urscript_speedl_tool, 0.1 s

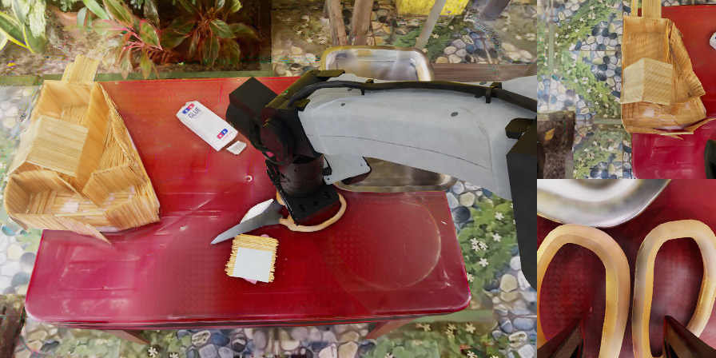R 53 550 236, 9 99 5, 44 0 -90, 49. L -364 250 223, -2 88 47, 100 1 3, 98. Camera 568, 0 89 45, 100 0 0

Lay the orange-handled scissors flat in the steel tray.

speedl(in_tool([0.009, 0.006, 0.000, 0.00, 0.00, 0.00]), a=5) # right
rq_move(142) # right
speedl(in_tool([0.000, 0.000, 0.000, 0.00, 0.00, 0.00]), a=5) # left
rq_move(0) # left
